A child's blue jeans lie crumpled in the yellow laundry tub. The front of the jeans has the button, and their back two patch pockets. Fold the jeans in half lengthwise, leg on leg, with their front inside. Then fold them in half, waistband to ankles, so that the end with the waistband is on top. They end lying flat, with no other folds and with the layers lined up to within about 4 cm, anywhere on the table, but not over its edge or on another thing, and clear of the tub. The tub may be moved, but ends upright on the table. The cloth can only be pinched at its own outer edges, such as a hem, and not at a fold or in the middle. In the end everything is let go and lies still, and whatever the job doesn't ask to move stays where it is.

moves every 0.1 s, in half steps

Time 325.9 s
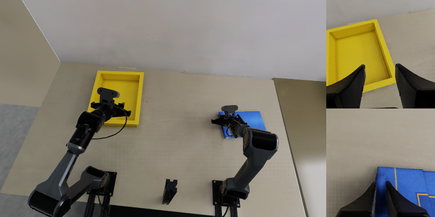C560 R591747379495572569600499508012 L456682359519565573597500475042

R502504498
hold
hold
hold
hold
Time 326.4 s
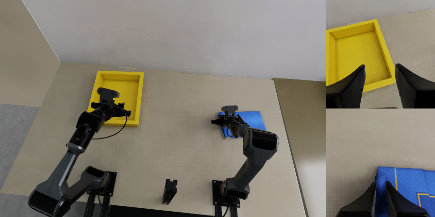C560 R591747378495573569600499509012 L456682359519565573597500475042

R500500500500500502521
R500500500500500502521
R500500500500500500515
hold
hold
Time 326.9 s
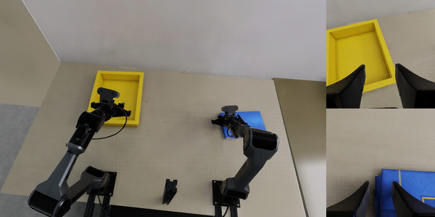C560 R591747378494573569600500509031 L456682359519565573597500475042

hold
hold
R504462494500502496500
R507424489498504494500
R516408477499512490500
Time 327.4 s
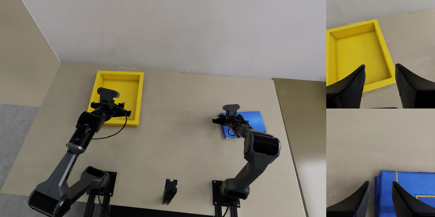C560 R592741377496573568600499507031 L456682359519565573597500475042

R528410470501518486500
R537420459492524481500
R542436451484528479500
R533460455483522485500
R533456453479522492500
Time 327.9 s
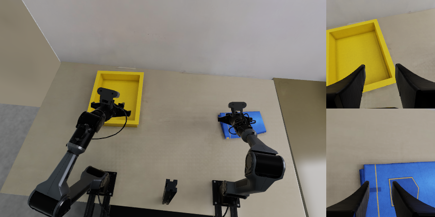C560 R599728369515576563599486492031 L456682359519565573597500475042

R534442449482524495500
R540430445482528501500
R542430441481530508500
R542434443481530515500
R538438443482528521500
